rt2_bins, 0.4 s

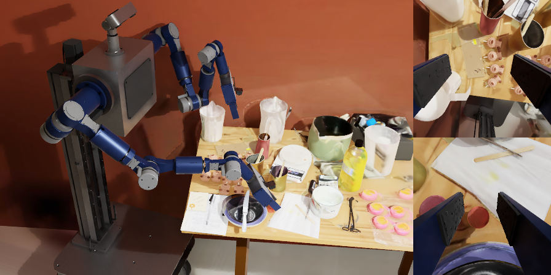R 643 -27 39, 50 31 -81, 54 -84 1, 39. L 384 274 227, 24 10 -96, 38 -93 0, 74. Camera 872 -1410 1286, -28 78 -56, 94 34 0

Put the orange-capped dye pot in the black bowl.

0 129 127 115 128 128 128 198 128 128 128 128 128 128 39
